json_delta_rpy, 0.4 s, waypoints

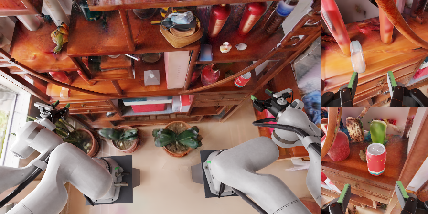R 338 -530 139, 83 30 -47, 34 -94 0, 83. L 369 530 89, 84 -27 -47, -33 -94 -4, 58. Camera -38 1 1122, 32 -1 -95, -6 -100 -1

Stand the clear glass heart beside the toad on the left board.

{"right": {"position": {"x": 0.0, "y": -0.1, "z": 0.0}}, "left": {"position": {"x": 25.6, "y": 29.4, "z": -14.6}, "rotation": {"roll": -4.4, "pitch": -5.3, "yaw": 9.0}, "grip": 0.65}}
